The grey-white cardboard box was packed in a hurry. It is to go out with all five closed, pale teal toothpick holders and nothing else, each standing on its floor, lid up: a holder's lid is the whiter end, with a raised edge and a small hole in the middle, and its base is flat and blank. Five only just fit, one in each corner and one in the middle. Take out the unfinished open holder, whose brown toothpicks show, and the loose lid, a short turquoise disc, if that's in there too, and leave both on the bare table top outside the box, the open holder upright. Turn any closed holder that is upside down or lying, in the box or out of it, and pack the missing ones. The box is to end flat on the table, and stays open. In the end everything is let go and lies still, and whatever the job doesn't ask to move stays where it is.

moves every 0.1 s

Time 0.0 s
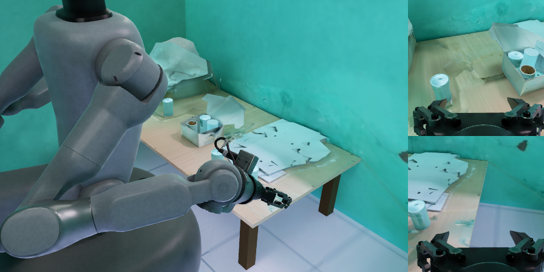C530 R552665457554560559576495435097e423628381 L446662591576558530535502406097e342629498

R499493503 L515500501499503504460
R499485506499499501500 L529500503498506507460
R499479508e514488478 L541494504499508507468e449446624
R500484506e513483475 L525499501499505506487e456439600
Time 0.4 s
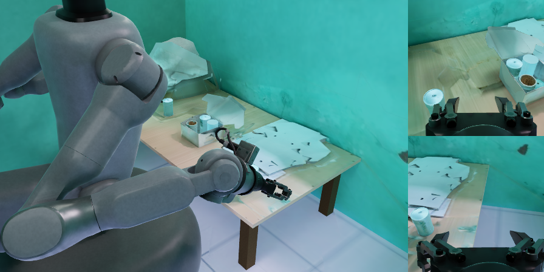C530 R552660459553561559576496436097e427625376 L457660594574563524530502405057e333621524

R495493515496495501500 L521509494497507511500e477427610
R493493527495493503500 L528507494497509512500
R492491530496492503500e564444437 L526504497499509511500
R488498532494490503500e577443447 L520505494499507510500e528449576
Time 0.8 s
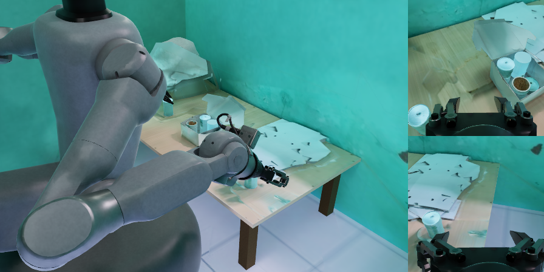C530 R550657467547566559580496440097e445610358 L468661592567573514519502402056e333597564

R489499536493491503500 L518504492498507511500
R486499540493490504500 L519502491499508511500
R489499527495492502500 L511501498500505507500
R491500525495492501500e563474498 L510502496500505507500
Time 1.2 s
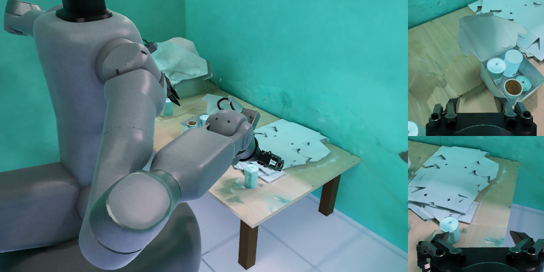C530 R547657479540571558585495448097e472597350 L475660590559580508511502401056e345582584

R490500531495493503500e577472506 L514503492500506509500
R489498539494490503500 L520500491501509510500
R492498526496492501500 L511501494500505508500
R494500523495493501500 L509498497501506510500e550442522
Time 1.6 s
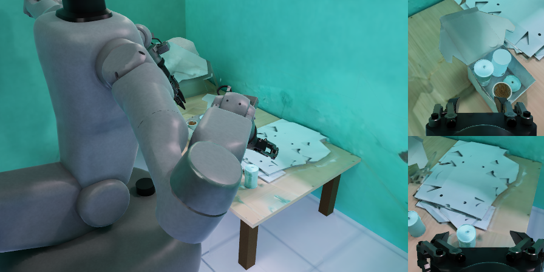C530 R542657491530577556590497456097e502586356 L481661584550587501501500400056e362568596

R493501529494494502500e576452535 L509498496502507511500e560432519
R492499536492491501500e585437551 L511498493502508511500
R495499524495493500500 L507500494501505506500
R497498524495493499500 L504501490502505506500
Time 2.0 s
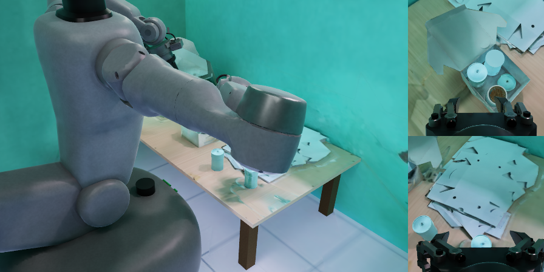C530 R539657502524582553593497464097e527569371 L485660582539592498492502400056e382548601

R495499530494494502500 L499504482501506509500e547461496
R494497538493491501500e547446569 L502502479501508510500e558453492
R497498525496494499500e527461548 L500501491502505507500
R497499523495494499500 L502504495502505506500
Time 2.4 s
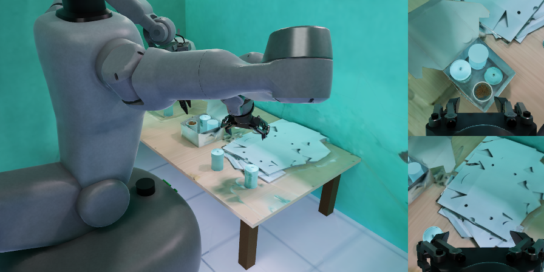C530 R536657513518586548596497471097e540553391 L486661575527596497483501401056e400535599

R493501528494493502500 L501510493502506508500e547476488
R494497539494491501500 L501514490502508510500e559473483
R497498525496495500500e509472546 L499511496502505507500
R496497526496495499500e504471548 L499506500501501503500
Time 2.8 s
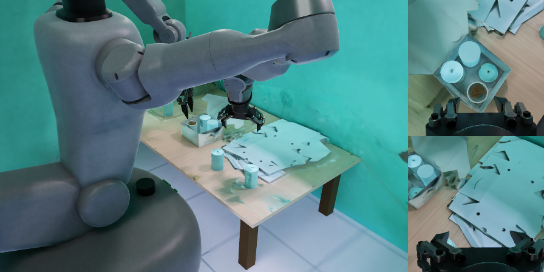C530 R533657524512589544598497479097e545545408 L487664573518598497475502403056e415528595

R494500529493493500500 L499502500e515486488
R494498535493492500500 Le519480483
R497497526496495500500 L499499503
R497498521497496500500e492478537 L500499503
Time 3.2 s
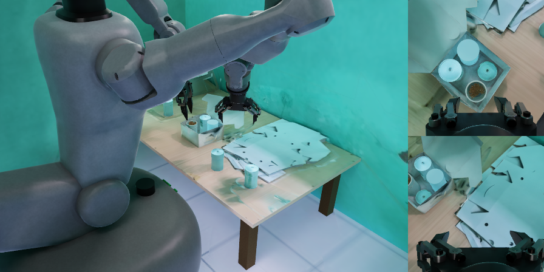C530 R529657535507592537599497488097e546537427 L486665572517599497476501403056e421523590

R496500519497496500500e489475538 L501499502e513485485
R500499518497496499500 L501498501e517482481
R499500514497497500500 L500498504
R499499512e489484525 L500499502
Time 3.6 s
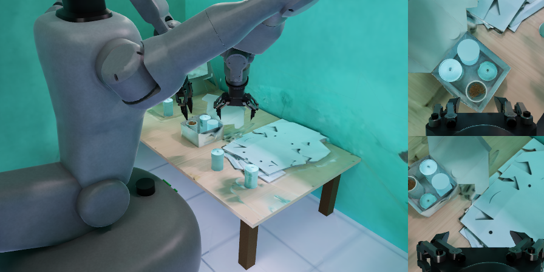C530 R528657541505594534600497492097e543531438 L486665572517599497476501403056e425519586

R498499511498498500500e486481525 Le508491489
R501500507498498499500 L501498501e511489487
R501500506 L500498503
R500500505499499500500e489487516 L500499502
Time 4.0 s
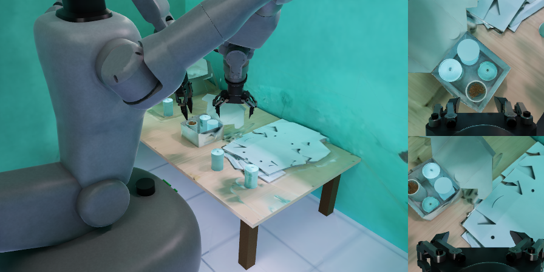C530 R527656543505594533600497494097e540527444 L486665572517599497476501403056e428517583

R499500506e486485519
R502500506498499499500 L501498501e507493491
R501500503 L501498501e508492489
R501499502 L501498502
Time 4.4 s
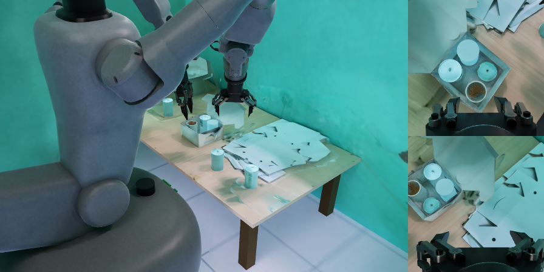C530 R527657545504595531600497496097e536523450 L487665572517599497476501403056e430515581

Re496496504 L500499502
Re496496504
hold
L501498501
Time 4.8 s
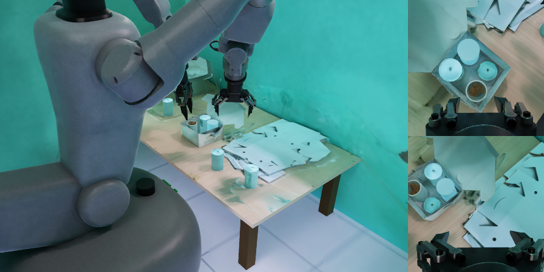C530 R527657545504595531600497496097e535522451 L486665572517599497476501403056e430515581

L501498501
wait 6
L504506499500500500491
L508511498500500500491
L506517496500500500493
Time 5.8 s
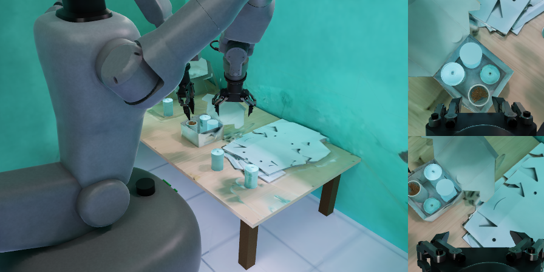C530 R527656545504595531600497496097e535522451 L489666573518598498476502403048e432516581

L503517496
L500516497
L500510498
L500509498
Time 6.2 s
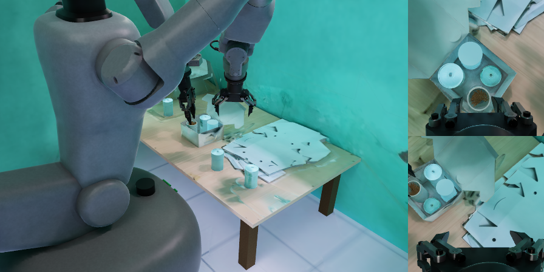C530 R527656545504595531600497496097e535522451 L489670573518598498476502403046e435519582

L501509498
L500510497
L500509497
L498511498
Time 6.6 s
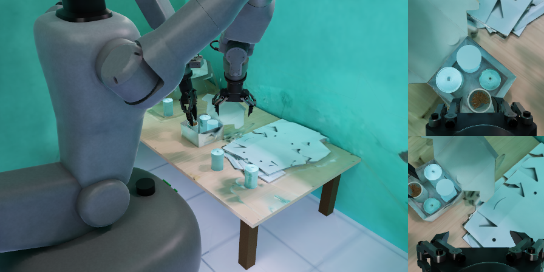C530 R527656545504595531600497496097e535522451 L491671572518598497476502403047e436520583

L497513500
L495513502
L492512505
L490511506501499503500
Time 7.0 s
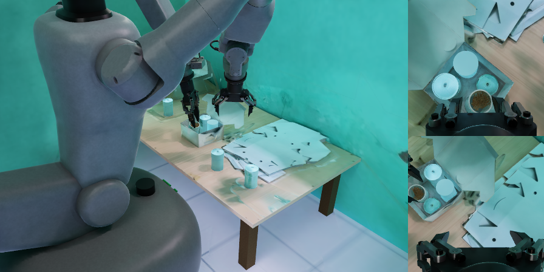C530 R527656545504595531600497496097e535522451 L493672570520598496475501403048e437521583

L489511507501499503500
L489511507501499503500
L489510507502499503500
L489510507502500503500
L489510507502500503500
L489510507502499503500
L486506508502499504500
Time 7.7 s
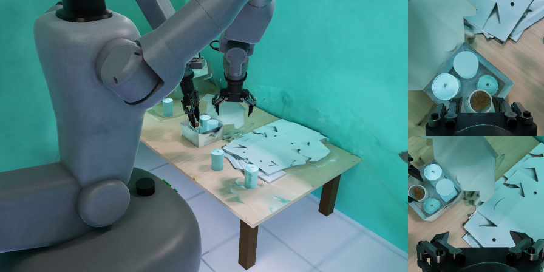C530 R527656545504595531600497496097e535522451 L493672570520598495475501403048e437521583

L483502509502499504500
L481498510502499504500
L484495509502499503500
L487493504501499503500
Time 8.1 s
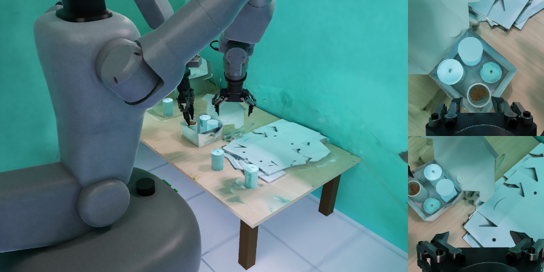C530 R527656545504595531600497496097e535522451 L487671573516599498476502403047e435519583

L492490502
L496494501
L498499500
hold
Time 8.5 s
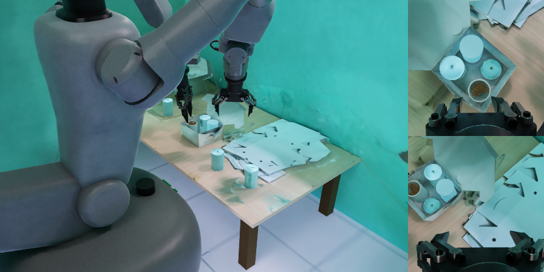C530 R527656545504595531600497496097e535522451 L486669574515599498477502403046e433517582

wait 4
L501501499500499502507
L503501497501498503507
L506501496501498502505
L505503495500498503500
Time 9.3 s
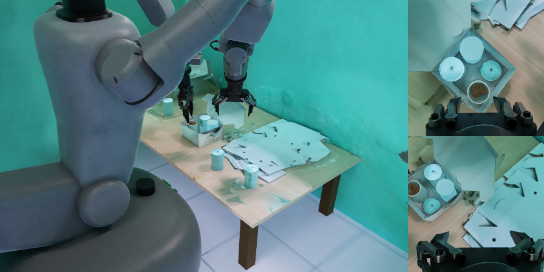C530 R527656545504595531600497496097e535522451 L487668573512599500479502402053e436517580

L503503497e512500493
L504503497500499501500e512500493
L503505498500498502500
L504506498500498502500
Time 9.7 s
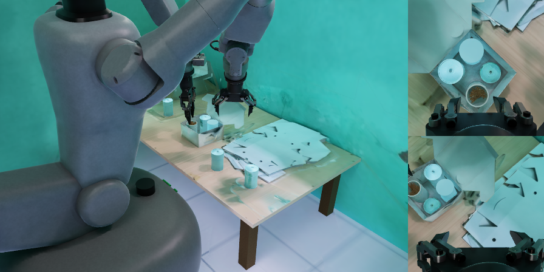C530 R527656545504595531600497496097e535522451 L489669572510600500482502402053e440517578

L503505498
L501505498
L500507498
L501508498
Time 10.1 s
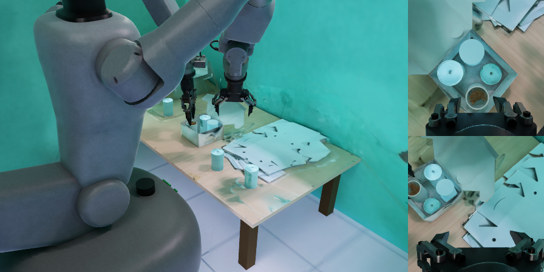C530 R527656545504595531600497496097e535522451 L489671572509600500482502402053e441518578

L501508498
L501506499
L501506498
L501507498
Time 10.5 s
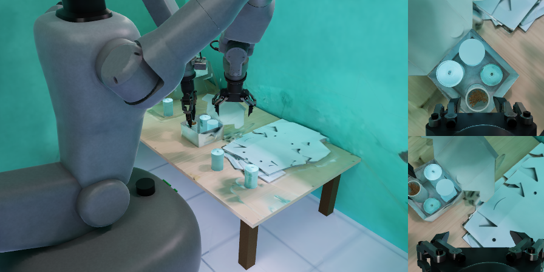C530 R527656545504595531600497496097e535522451 L489672572509600500482502402053e443520579

L501508498
L501508499
L501506499
L500504498
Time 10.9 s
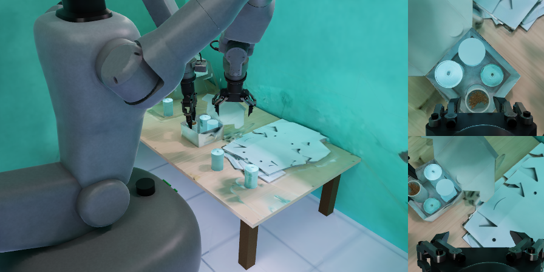C530 R527656545504595531600497496097e535522451 L489674572509600500482502402053e444521579

L500503498
L500503498
L500502498
L500502498
Le499503504
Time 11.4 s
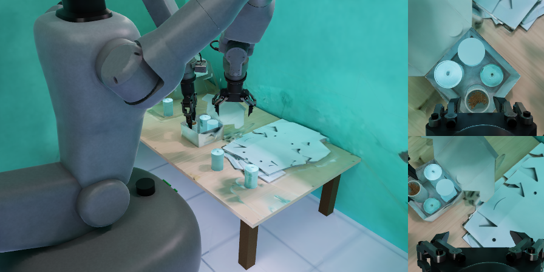C530 R527656545504595531600497496097e535522451 L489675572509600500482502402053e444521579

hold
hold
hold
hold
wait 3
